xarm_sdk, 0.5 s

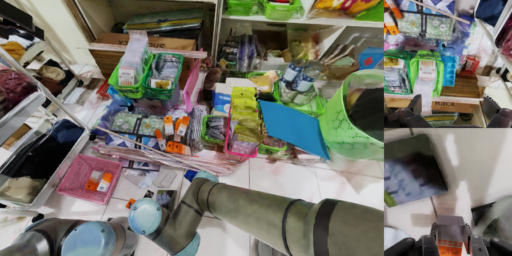R 107 233 46, 8 36 -93, -95 31 4, 37. L 440 441 551, 55 0 -84, -1 100 0, 87. Camera 77 0 750, 51 6 -86, 7 -100 -3
right.set_servo_cartesian([106.9, 233.1, 45.8, 177.5, 21.6, -109.2])
right.set_gripper_position(358)
left.set_servo_cartesian([440.0, 440.7, 550.9, 180.0, 33.2, -179.7])
left.set_gripper_position(846)

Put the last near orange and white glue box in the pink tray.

right.set_servo_cartesian([123.1, 231.3, 74.4, 177.4, 21.7, -109.2])
right.set_gripper_position(357)
left.set_servo_cartesian([439.8, 440.7, 550.7, 179.9, 33.3, -179.7])
left.set_gripper_position(847)
